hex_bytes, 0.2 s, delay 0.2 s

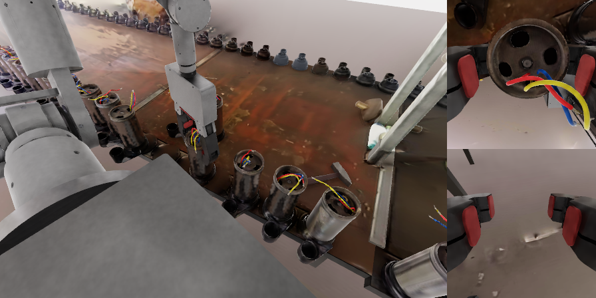R 590 921 -86, 57 66 50, 67 -2 -74, 106. L -92 563 507, 0 100 -1, 60 -1 -80, 88. Base. Head 46 48. Camera 698, 0 74 67, 100 0 0

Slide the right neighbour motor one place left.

8008008008008008000007E47AE7FD8077F47F72D5800800800800800
